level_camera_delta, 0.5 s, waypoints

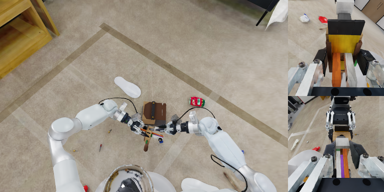R 101 1126 317, -90 43 7, 31 50 81, 24. L 52 1188 299, 83 26 -49, -30 -52 -80, 44. Camera 1531, 2 90 43, 100 -2 0

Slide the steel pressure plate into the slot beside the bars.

R521515481503511516476 L499501500500500500456
